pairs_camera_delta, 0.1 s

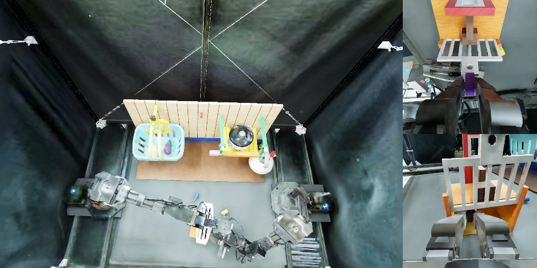R 24 465 1089, -92 -26 29, 37 -83 43, 8. L 43 393 987, 38 47 80, 19 -88 43, 12. Camera 1228, 2 -44 -90

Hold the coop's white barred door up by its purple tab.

R: position x=-4 y=+1 z=+7 rotation rx=+0.5 ry=+0.5 rz=+0.0 grip=-8 | L: grip=-12
